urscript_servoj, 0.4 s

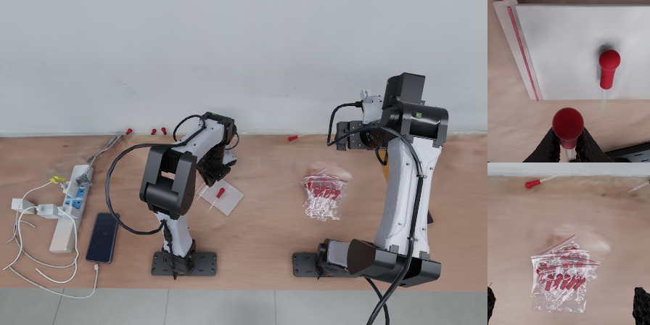R joints -13 77 98 -85 -7 -11, 274 -259 301, 46 2 -89, 1 -100 -2, 94. L joints -19 107 77 -79 -6 17, 251 151 71, -27 20 -94, -61 -79 0, 13. Camera -105 28 859, 48 1 -88, 1 -100 -1
servoj([-0.2202, 1.3388, 1.7120, -1.4748, -0.1139, -0.1999]) # right
rq_move(0) # right
servoj([-0.3369, 1.8599, 1.3465, -1.3810, -0.0963, 0.2921]) # left
rq_move(219) # left

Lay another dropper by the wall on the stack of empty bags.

servoj([-0.3359, 1.9394, 1.3234, -1.3225, -0.1085, 0.2675]) # left
rq_move(255) # left
